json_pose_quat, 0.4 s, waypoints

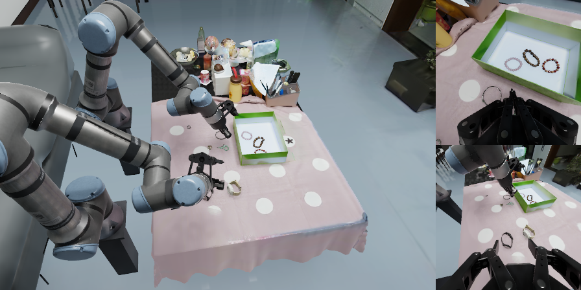R 401 -291 165, 22 63 -74, 94 -34 0, 71. L 543 33 52, 41 15 -90, 34 -94 0, 4. Camera 337 -904 996, 12 68 -72, 99 -17 0
{"right": {"position": [0.401, -0.291, 0.165], "rotation": [0.206, -0.763, -0.538, -0.293], "gripper": 0.071}, "left": {"position": [0.543, 0.033, 0.052], "rotation": [0.040, -0.960, -0.169, -0.219], "gripper": 0.004}}

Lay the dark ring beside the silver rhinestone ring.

{"right": {"position": [0.401, -0.291, 0.164]}, "left": {"position": [0.494, 0.066, 0.103], "rotation": [0.017, -0.979, -0.184, -0.086], "gripper": 0.000}}
